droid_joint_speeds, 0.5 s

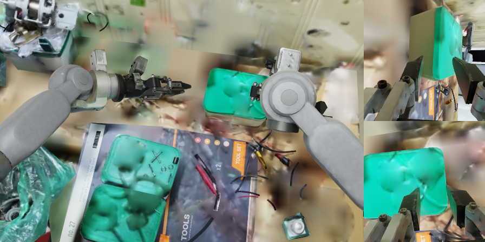R joints -15 56 -19 96 115 -39 80, 606 -157 145, 51 -3 -86, -11 -99 -2, 35. L joints 3 -58 49 -53 -117 41 21, 634 44 92, 28 -85 -44, -7 -47 88, 36. Camera 115 16 1010, 42 3 -91, 6 -100 0

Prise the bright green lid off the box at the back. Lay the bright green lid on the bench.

[0.19, -0.02, -0.20, -0.12, 0.16, 0.07, -0.03, 0.62, -0.13, -0.12, 0.31, 0.23, -0.15, 0.00, 0.22, 0.61]
